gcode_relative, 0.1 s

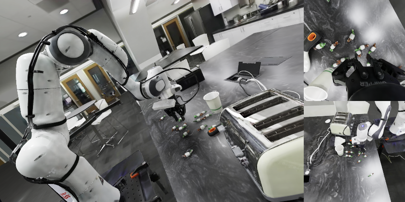R 506 233 63, -1 0 -100, -62 78 1, 42. Camera 309 -533 512, 13 94 -31, 84 -27 -47

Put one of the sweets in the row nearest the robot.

G91 G1 X0.0 Y0.0 Z0.0 A0.0 B0.0 C0.0 S41.9
